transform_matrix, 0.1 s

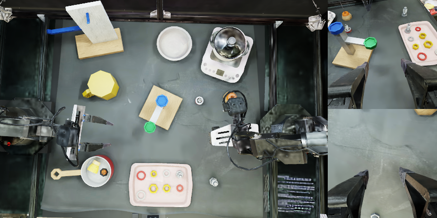R 3 -221 73, 18 17 -97, 16 -98 -14, 48. L -18 140 169, -9 -89 -44, -99 11 -4, 53. Camera 3 -17 860, 9 -1 -100, 3 -100 1
right matrix: 0.971 0.162 0.178 0.003 0.131 -0.976 0.172 -0.221 0.202 -0.143 -0.969 0.073; gripper: 0.048
left matrix: -0.085 -0.993 -0.086 -0.018 -0.438 0.115 -0.892 0.140 0.895 -0.039 -0.445 0.169; gripper: 0.053

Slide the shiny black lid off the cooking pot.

right matrix: 0.962 -0.194 0.193 0.059 -0.216 -0.971 0.102 -0.192 0.167 -0.140 -0.976 0.104; gripper: 0.046
left matrix: -0.160 -0.977 -0.138 -0.060 -0.699 0.211 -0.683 0.139 0.697 -0.013 -0.717 0.136; gripper: 0.052
